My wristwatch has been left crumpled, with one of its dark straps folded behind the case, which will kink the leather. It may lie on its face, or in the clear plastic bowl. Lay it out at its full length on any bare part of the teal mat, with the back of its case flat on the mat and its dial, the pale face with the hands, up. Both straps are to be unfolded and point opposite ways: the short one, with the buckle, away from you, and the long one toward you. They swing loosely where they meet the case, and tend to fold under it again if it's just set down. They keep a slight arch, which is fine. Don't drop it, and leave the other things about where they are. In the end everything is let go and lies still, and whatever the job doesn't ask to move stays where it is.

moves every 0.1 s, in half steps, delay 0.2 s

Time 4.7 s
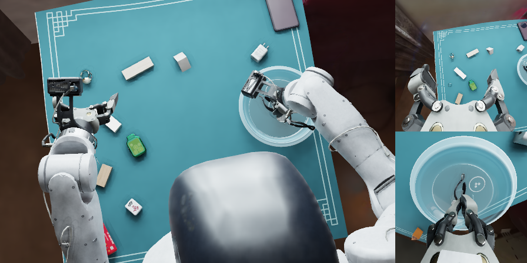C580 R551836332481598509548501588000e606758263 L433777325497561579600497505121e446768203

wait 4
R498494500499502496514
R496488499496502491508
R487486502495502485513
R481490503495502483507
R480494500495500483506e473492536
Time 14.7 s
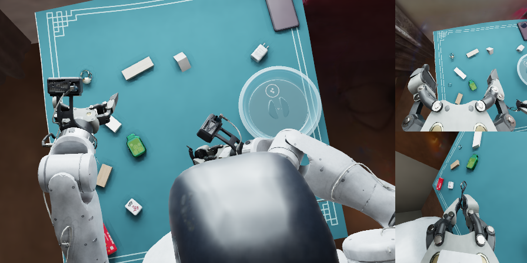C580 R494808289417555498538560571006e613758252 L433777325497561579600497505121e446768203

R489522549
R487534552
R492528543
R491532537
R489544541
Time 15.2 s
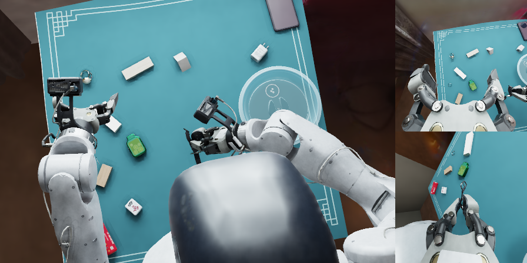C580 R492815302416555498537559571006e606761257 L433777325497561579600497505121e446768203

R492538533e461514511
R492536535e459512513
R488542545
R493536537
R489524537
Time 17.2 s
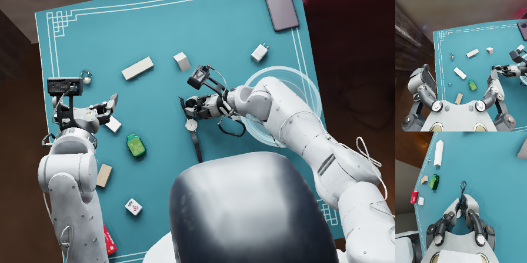C580 R487838328416555498537560571006e577761273 L433777325497561579600497505121e446768203

hold
hold
R496494497500498502515
R493492493500498502515
R503492494500500500513
R517494497
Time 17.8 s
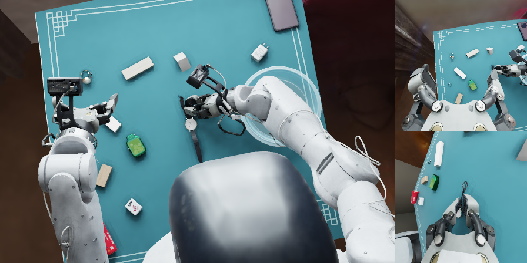C580 R486837328416554497536560572012e577761274 L433777325497561579600497505121e446768203

R537494498
R545488500
R546468502498502500510
R544450502498502500510
R540432501500500500533
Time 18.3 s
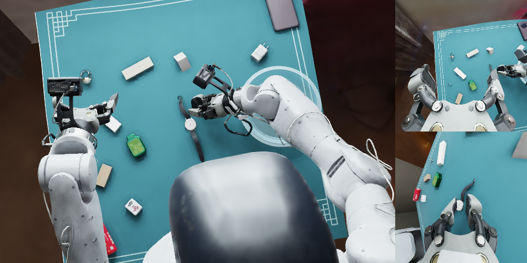C580 R492834327416554497536560572022e584761272 L433777325497561579600497505121e446768203

R539426499502500498528
R537418498502500500540
R535416496500500500540
R531432499500500498540
R523448498502500500539e527494487
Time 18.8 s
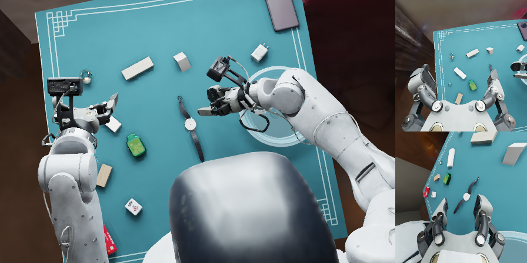C580 R500816327416554497536560571072e598758269 L433777325497561579600497505121e446768203

R513476498500500500526e510502488
R506494499500502500512
R502502498
hold
hold
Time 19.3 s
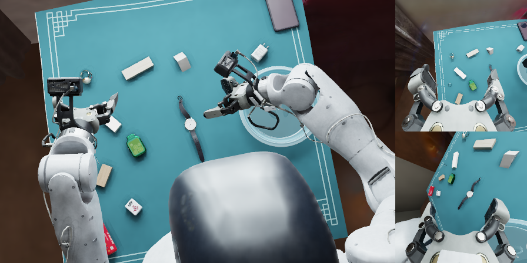C580 R503807326416554497536560572120e603757267 L433777325497561579600497505121e446768203

hold
hold
hold
hold
hold
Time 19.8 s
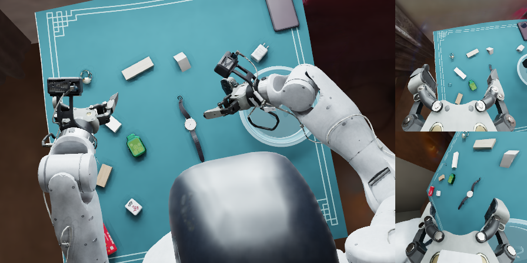C580 R503807326416554497536560572120e603757267 L433777325497561579600497505121e446768203

hold
hold
hold
hold
hold
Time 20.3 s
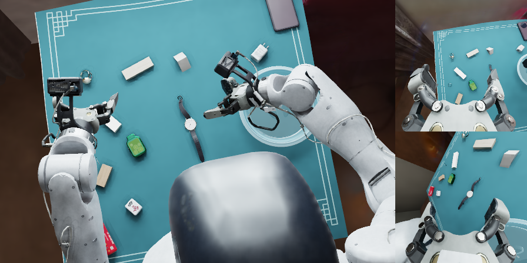C580 R503807326416554497536560572120e604757267 L433777325497561579600497505121e446768203

hold
hold
hold
hold
hold
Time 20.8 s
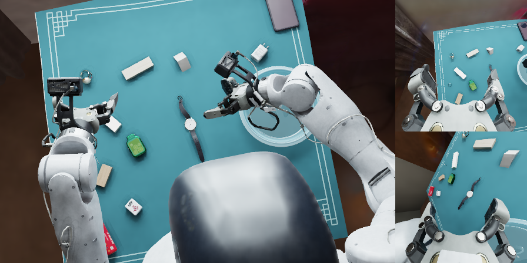C580 R503807326416554497536560572120e604757267 L433777325497561579600497505121e446768203

done
